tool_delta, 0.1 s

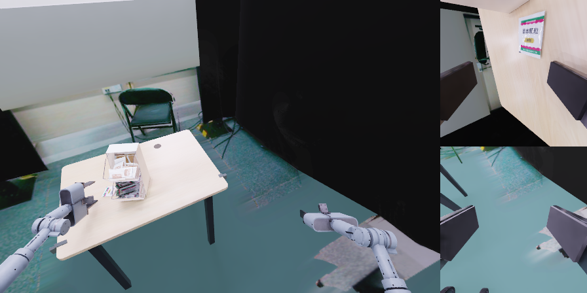R 393 808 500, -2 72 69, 100 1 2, 88. L -618 811 623, -4 52 85, 3 85 -52, 88. Base. Camera 887, 0 65 76, 100 1 0

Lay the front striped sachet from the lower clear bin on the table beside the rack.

R500500500500500500500 L500495489 B500500500
